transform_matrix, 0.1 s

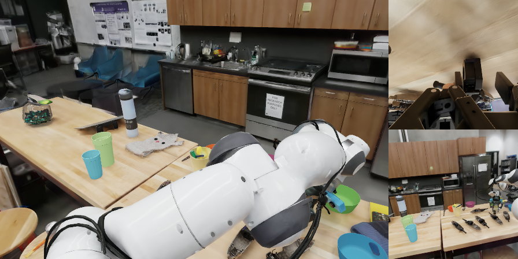R 548 -197 34, -52 48 -71, -69 -72 3, 47. Camera -125 -305 676, 76 48 -43, 52 -85 -4
matrix: 0.497 -0.694 -0.521 0.548 -0.506 -0.720 0.476 -0.197 -0.705 0.027 -0.709 0.034; gripper: 0.047

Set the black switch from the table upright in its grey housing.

matrix: 0.506 -0.705 -0.497 0.553 -0.503 -0.709 0.494 -0.193 -0.701 0.000 -0.713 0.027; gripper: 0.046
